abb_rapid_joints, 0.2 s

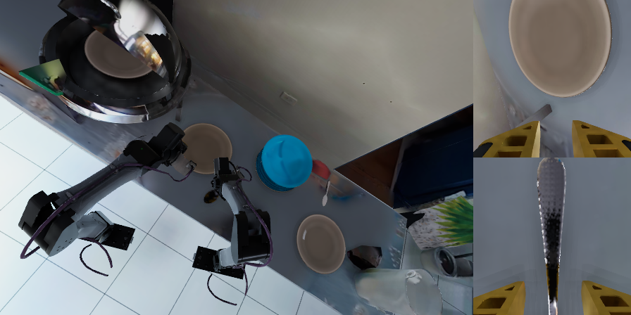R joints 21 97 51 -35 15 55, 297 -158 12, 23 -18 -96, -58 -82 1, 36. L joints -26 80 65 -37 2 91, 333 60 183, 54 -30 -79, -70 36 -62, 19. Camera -4 0 988, 42 -17 -89, 23 -93 28
T_ROB_R: MoveAbsJ [21.1,97.3,51.0,-34.7,14.7,55.4], vmax, fine, tool0;
T_ROB_R: g_MoveTo 35.7;
T_ROB_L: MoveAbsJ [-26.4,80.0,65.1,-37.1,1.9,90.7], vmax, fine, tool0;
T_ROB_L: g_MoveTo 18.6;

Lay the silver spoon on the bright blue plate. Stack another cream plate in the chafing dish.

T_ROB_R: g_MoveTo 35.6;
T_ROB_L: MoveAbsJ [-26.9,77.2,58.5,-24.5,-0.1,89.7], vmax, fine, tool0;
T_ROB_L: g_MoveTo 18.2;
